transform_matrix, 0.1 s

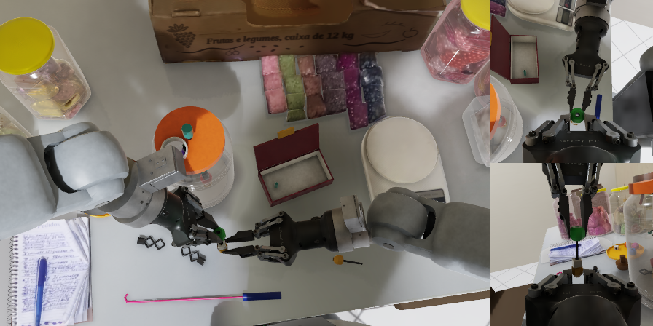R 246 59 113, 7 97 -23, 97 -12 -20, 17. L 259 71 173, -18 -47 -86, -97 -5 23, 22. Camera 100 53 980, 32 -6 -95, -17 -99 0
right matrix: 0.224 0.972 0.066 0.246 0.214 -0.115 0.970 0.059 0.951 -0.204 -0.234 0.113; gripper: 0.017
left matrix: 0.149 -0.973 -0.178 0.259 -0.880 -0.048 -0.473 0.071 0.451 0.227 -0.863 0.173; gripper: 0.022

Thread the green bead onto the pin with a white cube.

right matrix: 0.225 0.972 0.067 0.246 0.215 -0.116 0.970 0.060 0.950 -0.204 -0.235 0.114; gripper: 0.002
left matrix: 0.150 -0.972 -0.179 0.258 -0.881 -0.049 -0.470 0.072 0.448 0.228 -0.865 0.166; gripper: 0.011
